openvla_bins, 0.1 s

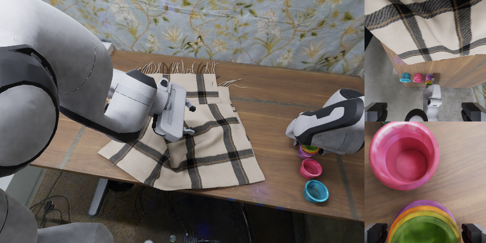R 477 97 876, 0 60 80, -91 -33 25, 78. L 30 -8 747, 85 37 38, 8 -79 60, 78. Camera 807, 0 -60 -80

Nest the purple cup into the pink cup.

128 128 128 128 128 128 237 128 128 128 128 128 128 254
